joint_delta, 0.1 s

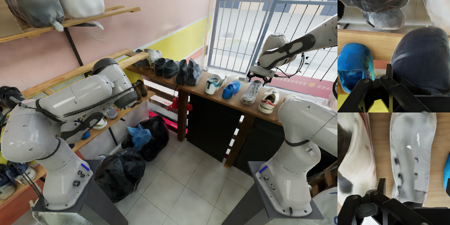R joints 122 -33 -130 -117 -45 141 54, 620 -584 121, 16 -7 -99, 57 82 3, 89. L joints -60 74 49 -156 -145 134 53, 260 701 -80, 23 29 -93, -85 53 -4, 68. Camera -331 -22 720, 74 5 -67, 3 -100 -4

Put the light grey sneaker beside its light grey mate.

R499500501500500500500501 L485502516479479504518475
